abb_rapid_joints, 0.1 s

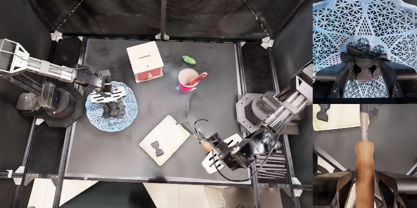R joints 44 1 5 -9 89 94, -218 -200 213, 15 5 -99, 65 -76 6, 29. L joints 3 -8 50 1 47 -105, 18 229 46, -1 -1 -100, 25 -97 0, 45. Camera -298 9 964, 33 1 -94, 4 -100 0
T_ROB_R: MoveAbsJ [43.9,1.1,4.9,-8.8,88.7,94.1], vmax, fine, tool0;
T_ROB_R: g_MoveTo 29.2;
T_ROB_L: MoveAbsJ [2.7,-8.4,50.1,0.9,47.0,-104.7], vmax, fine, tool0;
T_ROB_L: g_MoveTo 45.2;

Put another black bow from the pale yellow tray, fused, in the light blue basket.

T_ROB_R: g_MoveTo 0.0;
T_ROB_L: MoveAbsJ [2.7,-8.9,49.7,0.9,47.7,-105.0], vmax, fine, tool0;
T_ROB_L: g_MoveTo 46.4;
